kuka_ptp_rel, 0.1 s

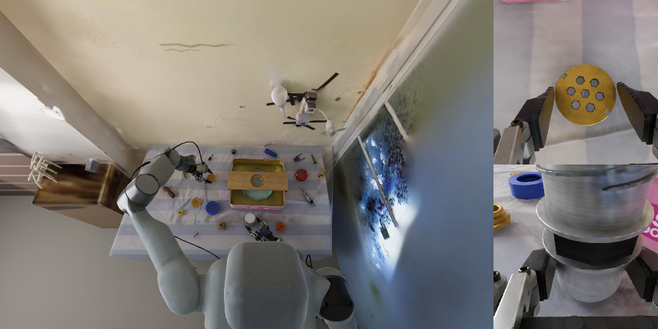R joints -95 69 8 110 -1 0 -14, 316 32 24, 68 64 -34, 69 -73 0, 56. L joints -32 -55 119 -55 -70 -21 54, 555 249 34, 1 -52 -85, -100 0 -1, 55. Camera 36 25 1293, 43 1 -90, 0 -100 -1

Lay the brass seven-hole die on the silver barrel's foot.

R: GRIP(42.3)
L: PTP_REL {A1 -5.20, A2 2.94, A3 1.64, A4 -8.40, A5 2.81, A6 2.22, A7 -4.63}
L: GRIP(40.3)
